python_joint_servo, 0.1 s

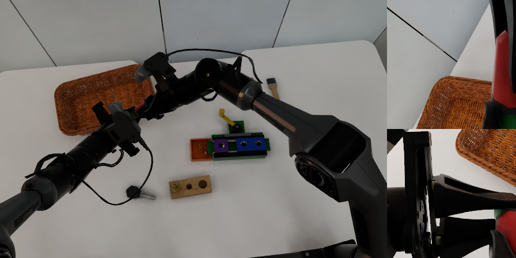R joints 28 134 -108 46 49 -33, 399 102 221, 9 72 -69, 70 -54 -47, 27. L joints -20 103 -40 39 -31 14, 405 136 190, 71 -52 -48, -71 -46 -54, 19. Camera 76 34 846, 38 -6 -92, -14 -99 0
right.servo_j([0.497, 2.331, -1.893, 0.809, 0.854, -0.575])
right.gripper.move(0.027)
left.servo_j([-0.344, 1.792, -0.700, 0.682, -0.535, 0.243])
left.gripper.move(0.019)

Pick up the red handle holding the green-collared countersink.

right.servo_j([0.498, 2.333, -1.896, 0.809, 0.854, -0.577])
right.gripper.move(0.000)
left.servo_j([-0.343, 1.793, -0.700, 0.681, -0.535, 0.243])
left.gripper.move(0.000)
